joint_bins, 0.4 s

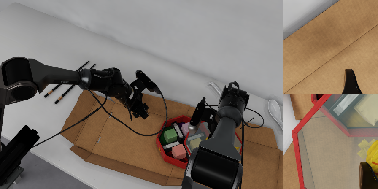R joints 4 100 -73 0 67 -89, 332 -272 114, 1 1 -100, 100 5 1, 24. L joints -41 114 -79 9 35 -20, 363 1 69, 35 -21 -91, -47 -88 2, 44. Camera -201 -297 984, 54 28 -79, 46 -89 0

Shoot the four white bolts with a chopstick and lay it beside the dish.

156 135 120 127 126 156 25 150 123 133 115 135 149 113
